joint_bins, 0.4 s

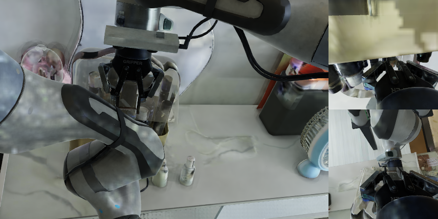R joints 137 -53 -95 -91 -35 81 53, 518 -124 266, -39 4 -92, 14 99 -1, 41. L joints -15 39 -32 -116 143 97 -144, 643 -91 197, 100 2 6, -2 100 5, 25. Camera -3 -3 751, 70 -28 -66, -20 -96 19

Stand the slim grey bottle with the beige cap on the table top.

128 128 128 128 128 128 128 1 129 123 125 123 125 127 130 1
